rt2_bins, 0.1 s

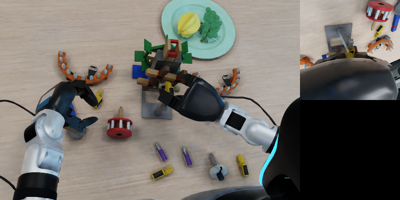R 292 24 120, 42 34 -84, -4 93 36, 15, tips -33 75 131, -33 95 124, -59 42 53. L 256 207 113, -2 -86 -52, 100 -1 -3, 25, tips 25 67 118, 25 100 120, 54 44 49. Camera 6 210 728, 41 -20 -89, -6 -98 19

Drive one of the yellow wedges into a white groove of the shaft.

0 130 128 128 128 128 128 255 128 128 128 128 128 128 128 128 128 128 128 128 128 128 128 171 128 128 128 128 128 128 128 128 128
